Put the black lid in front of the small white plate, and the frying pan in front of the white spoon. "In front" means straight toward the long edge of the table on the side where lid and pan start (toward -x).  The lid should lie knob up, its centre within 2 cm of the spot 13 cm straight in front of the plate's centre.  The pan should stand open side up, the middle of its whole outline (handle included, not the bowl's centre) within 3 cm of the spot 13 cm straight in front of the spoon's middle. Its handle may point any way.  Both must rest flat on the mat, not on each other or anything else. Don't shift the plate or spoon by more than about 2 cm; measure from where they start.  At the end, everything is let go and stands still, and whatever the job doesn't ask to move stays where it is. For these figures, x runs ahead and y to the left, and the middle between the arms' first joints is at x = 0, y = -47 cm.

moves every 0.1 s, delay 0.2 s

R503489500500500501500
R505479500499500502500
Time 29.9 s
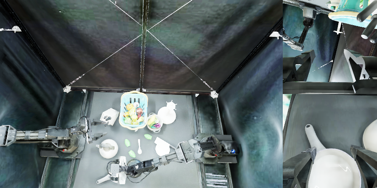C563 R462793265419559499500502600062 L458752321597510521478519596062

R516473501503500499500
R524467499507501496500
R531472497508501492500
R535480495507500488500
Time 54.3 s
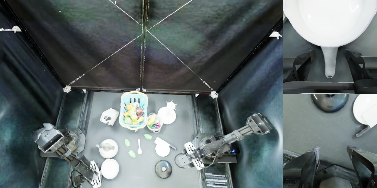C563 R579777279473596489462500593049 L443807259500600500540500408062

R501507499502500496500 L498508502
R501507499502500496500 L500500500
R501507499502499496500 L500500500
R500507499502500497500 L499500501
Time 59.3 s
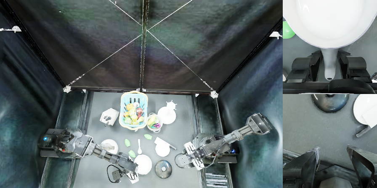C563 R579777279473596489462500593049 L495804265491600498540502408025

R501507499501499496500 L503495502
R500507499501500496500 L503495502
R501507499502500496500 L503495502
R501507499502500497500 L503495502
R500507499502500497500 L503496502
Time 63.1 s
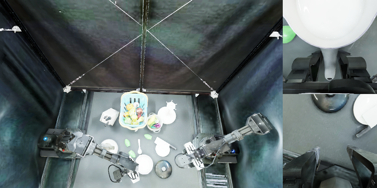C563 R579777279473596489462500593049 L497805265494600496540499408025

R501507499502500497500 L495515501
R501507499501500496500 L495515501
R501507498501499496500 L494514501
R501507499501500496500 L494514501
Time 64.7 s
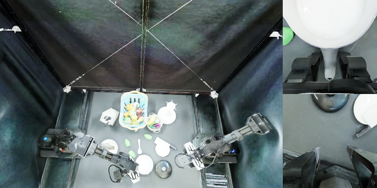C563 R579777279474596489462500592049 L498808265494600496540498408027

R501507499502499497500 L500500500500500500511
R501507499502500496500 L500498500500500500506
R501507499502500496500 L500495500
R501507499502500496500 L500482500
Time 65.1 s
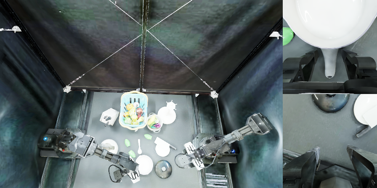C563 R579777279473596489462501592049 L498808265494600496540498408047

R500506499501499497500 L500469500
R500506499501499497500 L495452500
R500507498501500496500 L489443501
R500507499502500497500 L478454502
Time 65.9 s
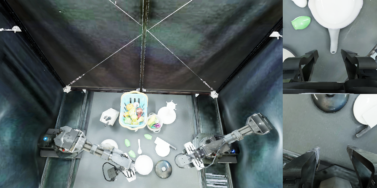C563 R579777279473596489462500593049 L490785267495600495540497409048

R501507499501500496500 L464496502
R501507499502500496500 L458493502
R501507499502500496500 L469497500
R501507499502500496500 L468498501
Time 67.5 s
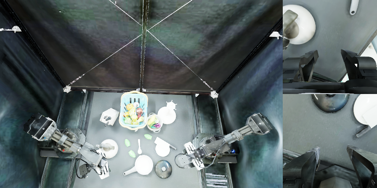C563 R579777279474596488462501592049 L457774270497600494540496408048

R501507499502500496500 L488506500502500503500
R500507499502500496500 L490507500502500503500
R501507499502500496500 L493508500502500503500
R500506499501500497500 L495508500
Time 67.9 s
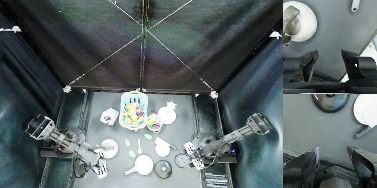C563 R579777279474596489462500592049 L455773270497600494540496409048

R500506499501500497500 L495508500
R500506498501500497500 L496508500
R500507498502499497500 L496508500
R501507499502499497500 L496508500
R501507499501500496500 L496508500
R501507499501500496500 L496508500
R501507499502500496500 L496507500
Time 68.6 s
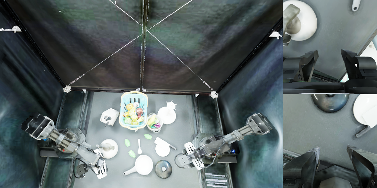C563 R579777279473596489462500592049 L454773270497600494541496409048

R501507499502499496500 L498505500
R501507499502499497500 L498504500
R500507498501500496500 L498504500
R500507499502500497500 L498504500
R501507499501500496500 L498504501
R501507499502499497500 L498504500
R500506498501499497500 L499503500
R501507499502500496500 L499503500
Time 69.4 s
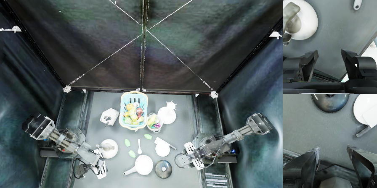C563 R579777279473596489462500593049 L453774270495600495541498409048

R501507499502500496500 L499503500
R501507499502499497500 L499503500
R500506499501499497500 L499503500
R501507498501499496500 L499503500
R501507498501500496500 L499503500
R501507499502500496500 L499503500
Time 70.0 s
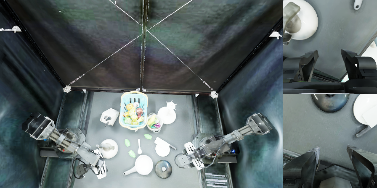C563 R579777279474596489462500592049 L453774270495600495541498409048

R500507499502500497500
R501507500502500496500
R501507499502500496500
R501507499502499497500
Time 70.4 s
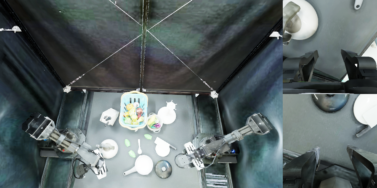C563 R579777279474596489462500592049 L453775270495600496541498409048

R500506498501499497500
R501506498501499497500
R501507498501500496500
R500507498501500496500
R500507499502500497500
R500507499502499497500
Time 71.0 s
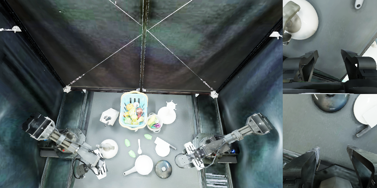C563 R579777279474596488462501593049 L453775270494600496540499409048

R501507499502499496500
R501507499501499496500
R501507499501500496500
R500507499502500497500
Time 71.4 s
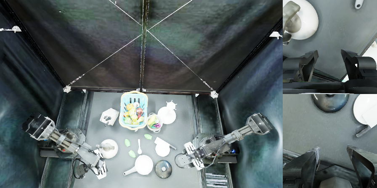C563 R579777279473596489462500592049 L453775270494600496540499409048

R500507499502500497500
R501507499502500496500
R501507499501500496500
R501507499502500496500
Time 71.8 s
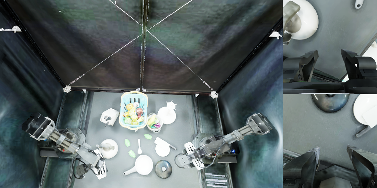C563 R579777279473596489462500592049 L453775270494600496540499409048

R500507498501500496500
R500506499501499497500
R500506499502499497500
R500506499502500497500
R501507499502500497500
R501507499501500496500
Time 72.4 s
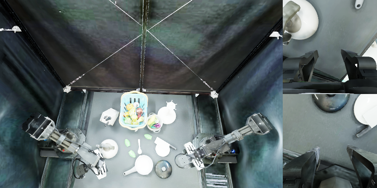C563 R579777279474596489462500592049 L453775270494600496541499409048

R501507498501499496500
R501506498501499497500
R500506499502499497500
R500507499502500497500
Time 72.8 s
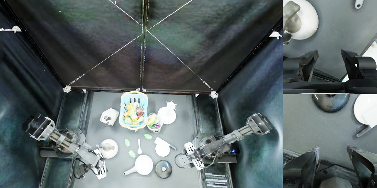C563 R579777279474596488462501592049 L453775270494600496541499409048

done
